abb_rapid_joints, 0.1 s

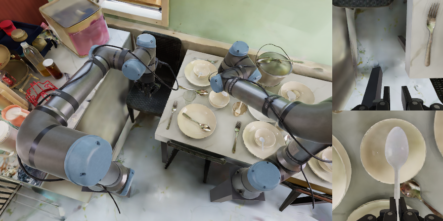R joints -61 -97 -112 -52 89 -181, 536 -245 151, 13 7 -99, -49 87 0, 7. L joints -105 -88 -103 -89 91 1, 375 149 233, -14 4 -99, -27 -96 0, 19. Camera -177 30 1049, 49 2 -87, 5 -100 0
T_ROB_R: MoveAbsJ [-61.3,-97.0,-111.6,-51.6,89.5,-181.0], vmax, fine, tool0;
T_ROB_R: g_MoveTo 6.7;
T_ROB_L: MoveAbsJ [-104.7,-87.7,-103.3,-88.6,90.8,0.6], vmax, fine, tool0;
T_ROB_L: g_MoveTo 18.6;

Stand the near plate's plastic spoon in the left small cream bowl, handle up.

T_ROB_R: MoveAbsJ [-61.3,-96.8,-112.5,-49.6,89.4,-181.1], vmax, fine, tool0;
T_ROB_R: g_MoveTo 0.0;
T_ROB_L: g_MoveTo 19.0;
